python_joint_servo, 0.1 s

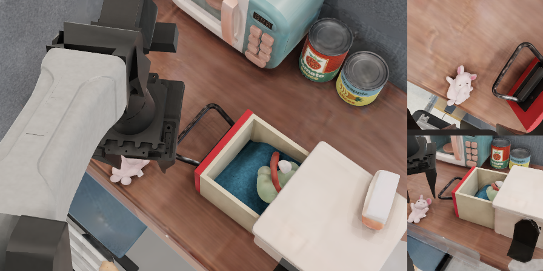R joints 32 84 54 -53 4 -3, 194 106 85, 14 1 -99, 57 -82 7, 57. Camera 70 -109 770, 28 25 -93, 66 -75 0
arm.servo_j([0.562, 1.458, 0.944, -0.928, 0.065, -0.051])
arm.gripper.move(0.057)

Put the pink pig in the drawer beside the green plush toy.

arm.servo_j([0.601, 1.406, 0.890, -0.827, 0.065, 0.138])
arm.gripper.move(0.056)
